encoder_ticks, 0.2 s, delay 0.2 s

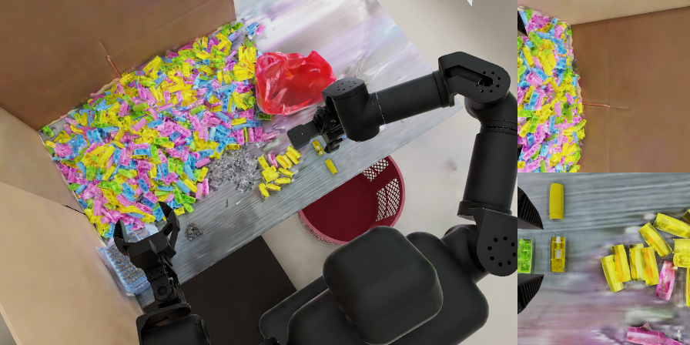R joints -107 -47 119 -117 -47 62 40, 412 -217 63, -1 0 -100, 100 -7 -1, 45. L joints 2 20 28 -151 46 75 6, 471 297 252, 94 -14 -30, -14 -99 2, 94. Camera 147 167 1326, 22 -14 -97, -54 -84 -1
828,1517,3403,720,1513,2754,2503,45,2076,2281,2367,326,2575,2901,2116,94

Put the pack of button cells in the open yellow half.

699,1411,3461,658,1604,2726,2642,94,2076,2281,2367,326,2575,2901,2116,94
